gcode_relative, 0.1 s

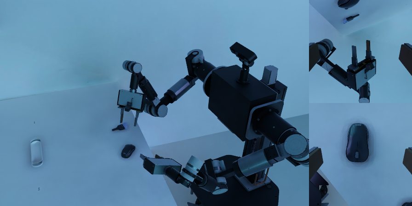R 640 -188 174, 32 31 -90, 69 -72 0, 74. L 647 103 177, 8 -95 -31, 93 -5 38, 74. Base. Camera 1104 1140 1255, -35 -75 -56, -91 42 0

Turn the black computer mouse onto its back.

M100 (base) 3.3 3.9 0.0
